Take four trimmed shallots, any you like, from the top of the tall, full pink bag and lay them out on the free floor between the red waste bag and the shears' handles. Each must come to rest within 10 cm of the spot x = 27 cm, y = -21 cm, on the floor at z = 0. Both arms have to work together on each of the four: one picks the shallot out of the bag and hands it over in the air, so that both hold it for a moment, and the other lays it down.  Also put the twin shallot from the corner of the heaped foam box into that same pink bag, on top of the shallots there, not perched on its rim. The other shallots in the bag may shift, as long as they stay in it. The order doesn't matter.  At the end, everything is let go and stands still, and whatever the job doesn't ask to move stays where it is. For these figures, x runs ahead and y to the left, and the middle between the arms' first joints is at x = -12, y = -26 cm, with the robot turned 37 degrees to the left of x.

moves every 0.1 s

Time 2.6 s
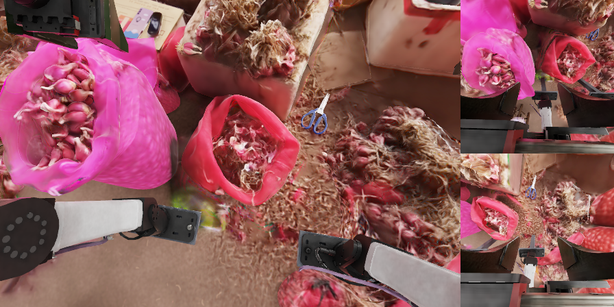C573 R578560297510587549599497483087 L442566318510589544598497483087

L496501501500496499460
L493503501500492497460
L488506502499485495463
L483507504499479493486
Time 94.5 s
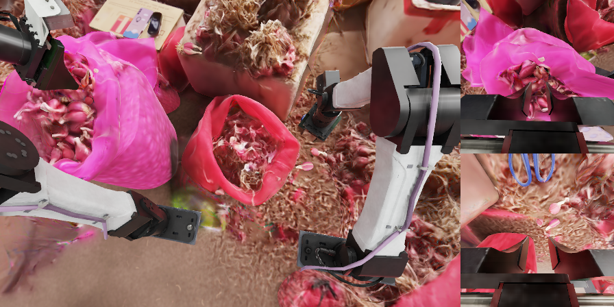C573 R556683322510599510578499438045 L405597324533590528561503421032

L503508504
L503505502
L502502502
L502501501
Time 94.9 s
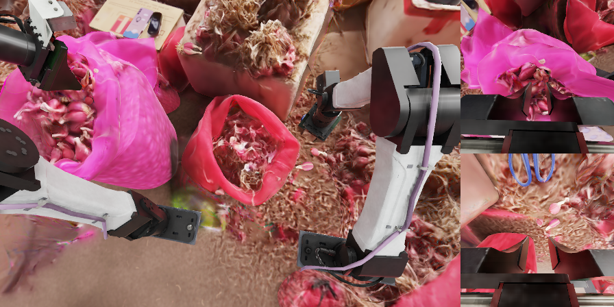C573 R556683322510599510578499438045 L405599325534590528561502421032

L501501501
hold
hold
L499500498
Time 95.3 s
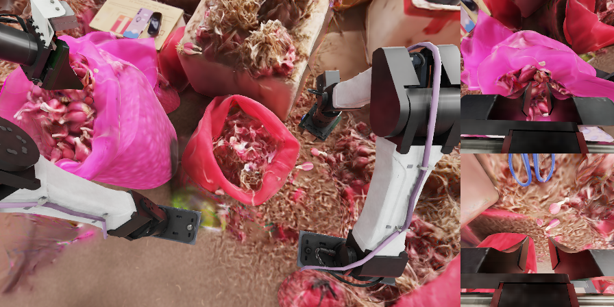C573 R556683322510599510578499438045 L406599325534590527560501420032

L499500498
L500501499499500499500
L501502500498501498500
L503504500496502498500
L503505501495503497500
L504504500496503498500
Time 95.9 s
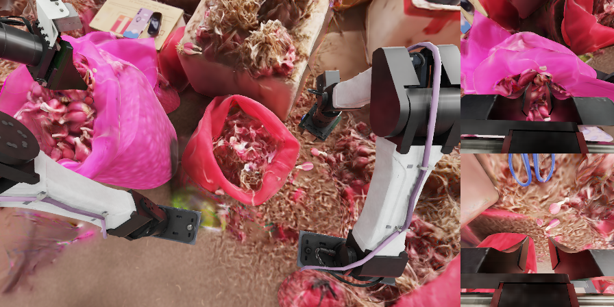C573 R556683322510599510578499438045 L407601326537589525560498420032

L503500499497502499500
L504501498497502499500
L504502498497502499500
L504502498497502500500
L504502498497502500500
L504502498497502499500
L504502499498502499500
L504503499497502499495
L504503498498502500495
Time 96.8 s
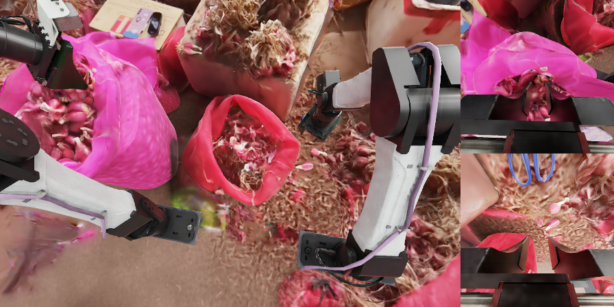C573 R556683322510599510578499438045 L406601327537589525560497420030

L505503498498502499494
L506503497498502499500
L506503497498502499495
L505503497
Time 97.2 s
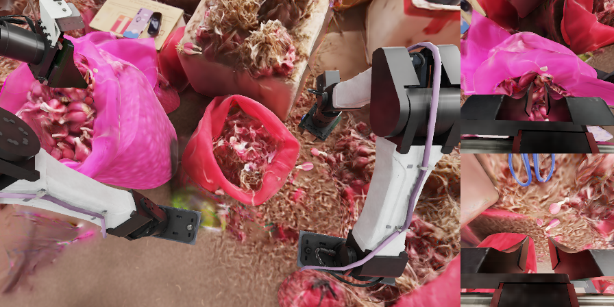C573 R556683322510599510578499438045 L407602327537590523559497419024

L504503497498501498495
L502502497
L502502497499500499495
L502502497499500499495
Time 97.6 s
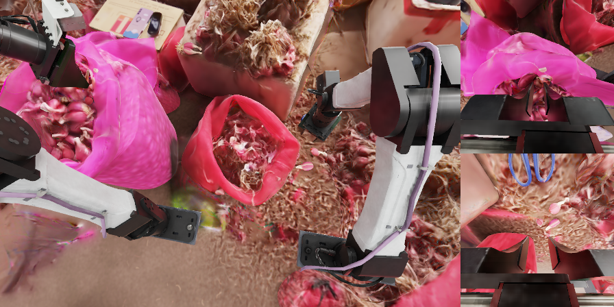C573 R556683322510599510578499438045 L407602327537590523558497419022

L502502497499500499506
L502502497
L502502497
L502502497499500499490
L502502497
L502502497499500499504
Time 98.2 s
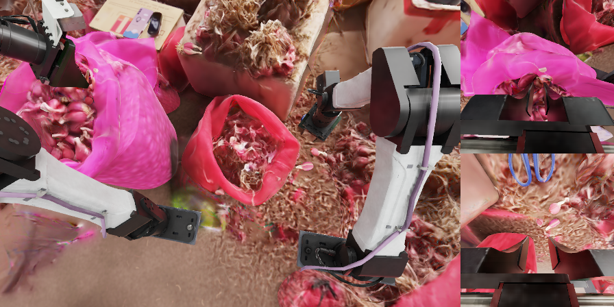C573 R556683322510599510578499438045 L407602327537590523558497419021

L502502497
L502502497
L502502497
L502502497
L502502497
L502502497
L502502497
L502502497
L502502497
L502502497
L501500497
L500498497
L499494497
L497491497
L496483496502500500500
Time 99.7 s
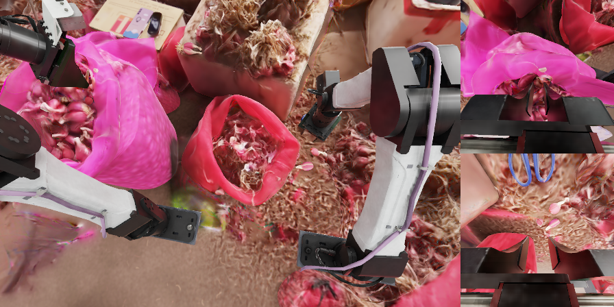C573 R556683322510599510578499438045 L408602327538590522558495419021

L495476495504500501500
L494468494507500502500
L492462496509499504500
L491461495510499505500
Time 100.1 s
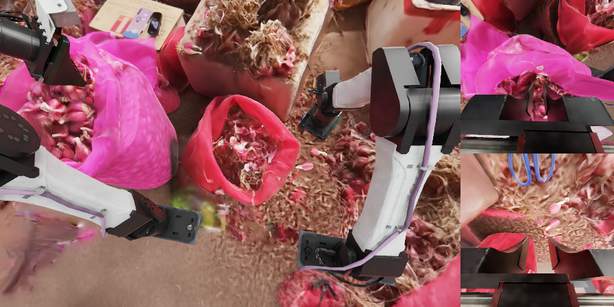C573 R556683322510599510578499438045 L408599326540589522557495418021

L492462495510499506500
L493466495509499506500
L494468496509499505500
L494471496508498505500
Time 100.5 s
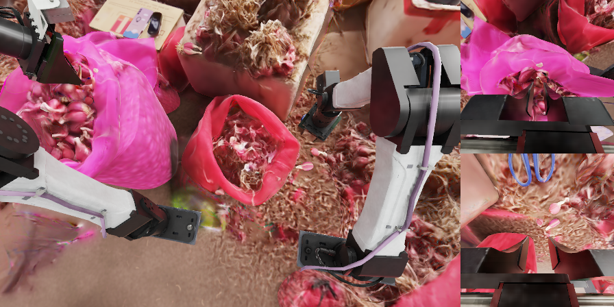C573 R556683322510599510578499438045 L408596325540589523556496418021

L494473497508498505500
L494474497508498506500
L494474498508498506500
L494476498507499505500
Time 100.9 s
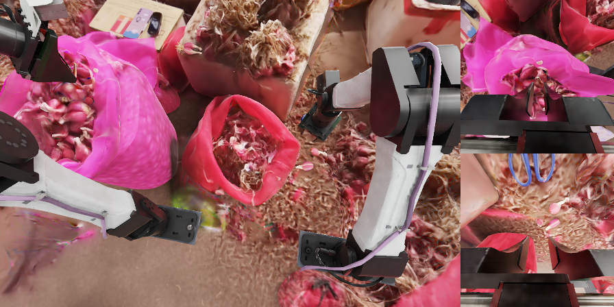C573 R556683322510599510578499438045 L407592325537589527557501418021

L496484499505499504500
L498496499
L499503500
L499505500
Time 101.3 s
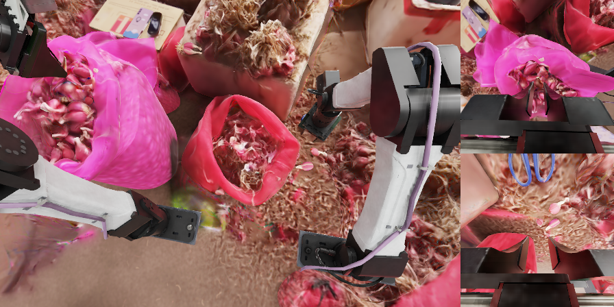C573 R556683322510599510578499438045 L406588325534589531558506419021

L499505500
L499505500
L499505500
L499505500
L499505500
L499504501
L499503501
L499503501
L499503501
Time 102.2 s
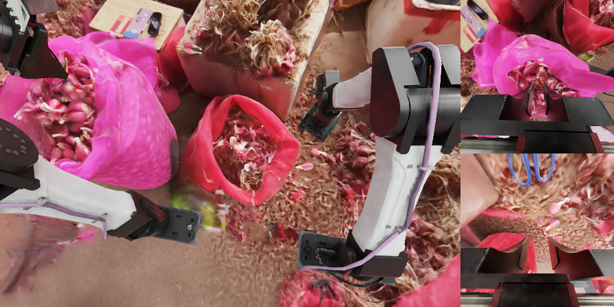C573 R556683322510599510578499438045 L406589325535589530558505419021

L499502501
L499502502
L498502502
L499502502
L499502502
L499501501
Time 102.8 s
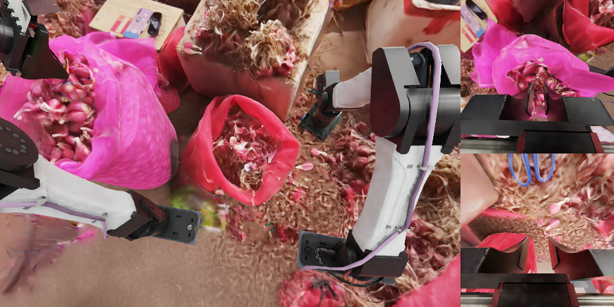C573 R556683322510599510578499438045 L406589325535589530558505419021

hold
hold
R499492500501499502500 L504496500500499499500
R499484501502498503500 L509491499499498499500
R499471501503497506500 L518488497498493497500
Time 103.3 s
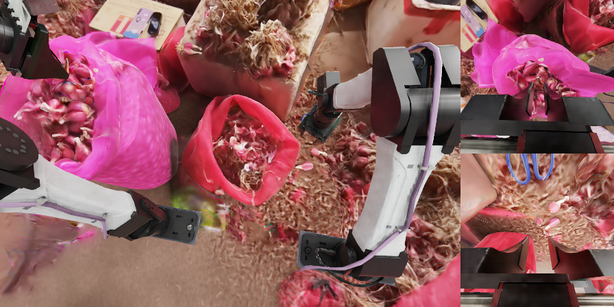C573 R556683320508599509578499438045 L407589325535589530559504419021

R499458504505495507500 L526485494496489494500
R498443510508494509500 L534485492495484492500
R497437512509493510500 L538484488494480491500
R495449508506494509500 L532484488496482493500
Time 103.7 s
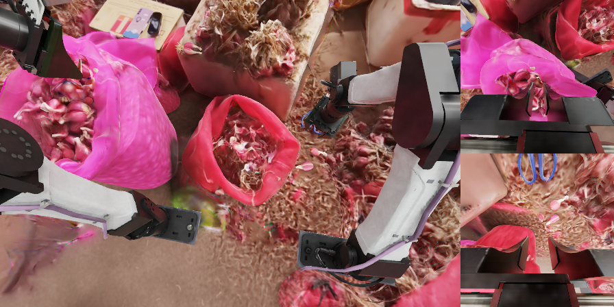C573 R557672322502599514580507440045 L414590324538588527566494425021

R495453502504493509500 L531483491497481493500
R494453497503493510500 L531485492497479492500
R494457498503494509500 L527487493498482493500
R495449502506494510500 L530487494498481492500
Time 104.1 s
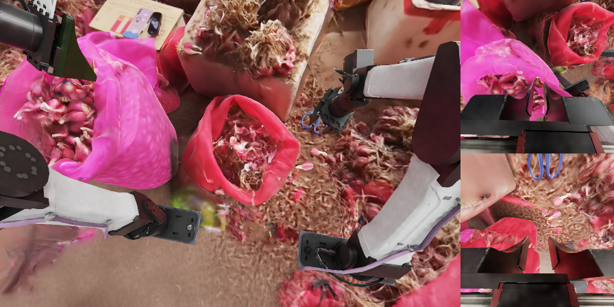C573 R557660322493598517581515444045 L423589321540588527578483439021

R493446502506493510500 L532486494498479491500
R493453502506493509500 L529486495499482492500
R491448503507493509500 L530485495498481492500
R489444504508493510500 L532485496497480491500
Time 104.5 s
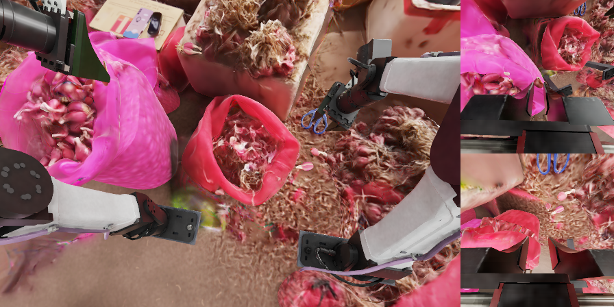C573 R556650320484597518582523448045 L431588319541587528585474454021

R490449505508494509500 L527487496498483492500
R487445507510494510500 L528487495496483491500
R484443505510493511500 L529487495494481491500
R485450504509494510500 L526487495495484492500
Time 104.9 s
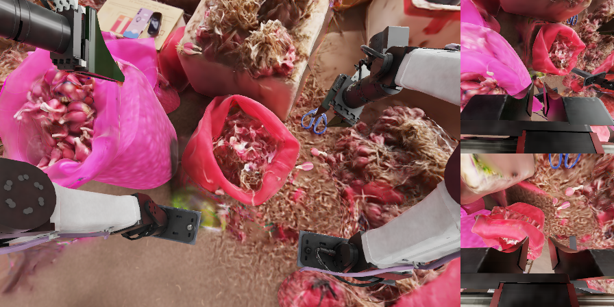C573 R553640320475595521582532452045 L439588318543586527589465470021

R482447503510494510500 L528488494494484492500
R479445501511493511500 L528488493493483491500
R481450501510494510500 L524488494494485492500
R479446501511493510500 L526488494493484492500
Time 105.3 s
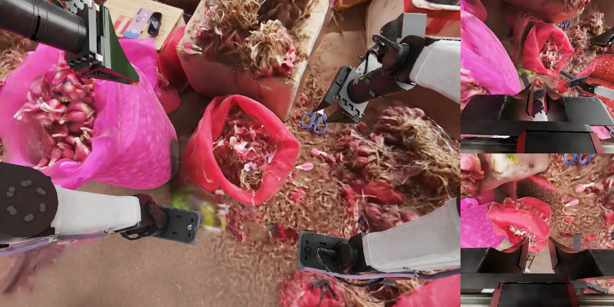C573 R549630318467591524581540457045 L446588317546586524589456486021

R476444500511493511500 L528487493492483491500
R478449500510493510500 L526488493493486492500
R476446499511493511500 L528488492493484490500
R473444498511492512500 L530487492491482489500
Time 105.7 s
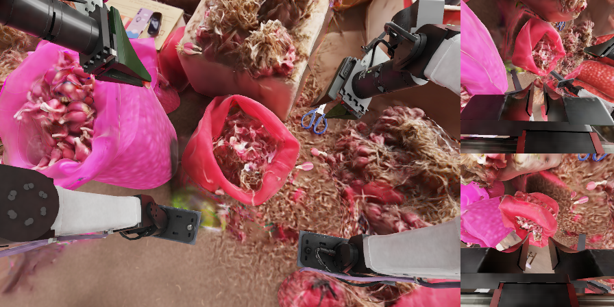C573 R545620317459587527578549461045 L452589315548585521587450504021

R476452498510493510500 L526487493494485490500
R473451498511493510495 L530485494493485489500
R470451496512493510495 L533486494492483488500
R466452493512493511500 L540488492488482487500
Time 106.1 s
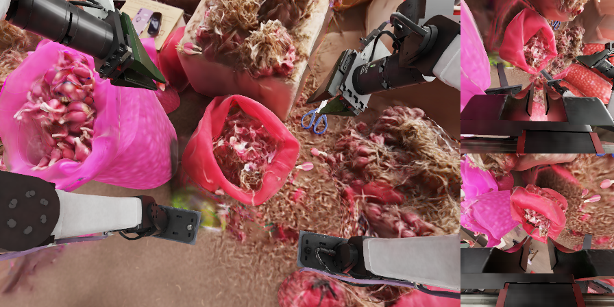C573 R539611315451582529576556468040 L460589314551584517581446522021

R463454492512494511500 L542490491486481486500
R462461490510495512500 L543494492484482486500
R462468487509496512500 L543497492483482486500
R463472488508496511500 L544498492482483487500
